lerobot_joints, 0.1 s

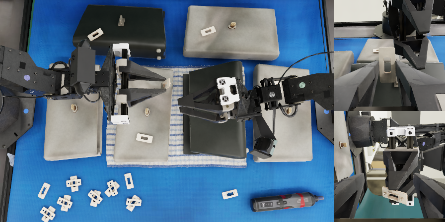R joints 1 -5 50 -12 -40 -79, -31 -18 223, -15 99 -9, 3 9 100, 52. L joints 2 -7 54 1 -43 0, 12 31 228, 3 -100 -6, -100 -3 -2, 17. Camera -159 12 778, 21 1 -98, 1 -100 -1
{"right_j1.pos": 1.2, "right_j2.pos": -4.7, "right_j3.pos": 49.8, "right_j4.pos": -12.1, "right_j5.pos": -40.5, "right_j6.pos": -78.9, "right_grip.pos": 89, "left_j1.pos": 1.6, "left_j2.pos": -7.2, "left_j3.pos": 53.5, "left_j4.pos": 0.8, "left_j5.pos": -43.4, "left_j6.pos": 0.1, "left_grip.pos": 28}

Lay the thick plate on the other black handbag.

{"right_j1.pos": 8.7, "right_j2.pos": -11.8, "right_j3.pos": 50.3, "right_j4.pos": -6.9, "right_j5.pos": -18.4, "right_j6.pos": -77.8, "right_grip.pos": 90, "left_j1.pos": 3.9, "left_j2.pos": -5.9, "left_j3.pos": 43.6, "left_j4.pos": 1.6, "left_j5.pos": -22.4, "left_j6.pos": -1.0, "left_grip.pos": 2}
